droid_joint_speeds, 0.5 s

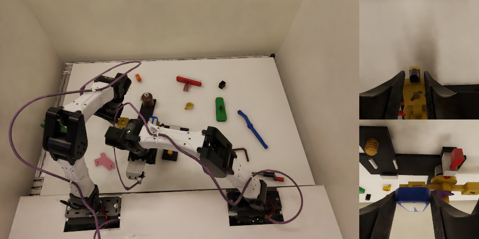R joints 71 128 117 -77 15 -99, 217 92 117, 25 -6 -97, 18 98 -1, 48. L joints -18 109 83 -67 -29 -94, 346 251 89, 12 47 -87, 97 -24 1, 29. Camera -169 -24 945, 51 -1 -86, -4 -100 -1

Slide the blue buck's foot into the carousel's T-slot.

[0.00, 0.00, 0.00, 0.00, 0.00, 0.00, 0.61, 0.00, -0.01, 0.00, 0.00, 0.01, 0.00, 1.00]
